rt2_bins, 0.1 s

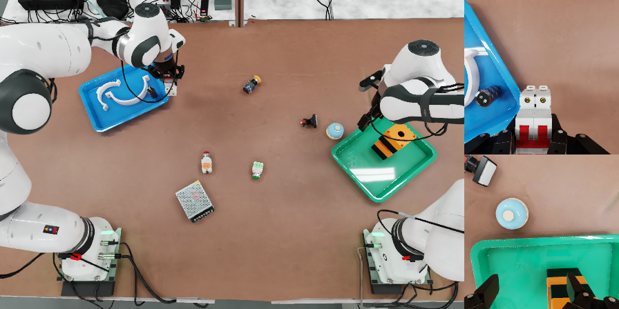R 384 -463 140, -7 -6 -100, 57 -82 1, 84. L 580 274 119, 0 3 -100, 0 -100 -3, 38. Camera -76 2 1064, 35 3 -94, 1 -100 -3

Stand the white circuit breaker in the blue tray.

0 130 132 125 129 127 127 15 132 139 128 128 128 128 255
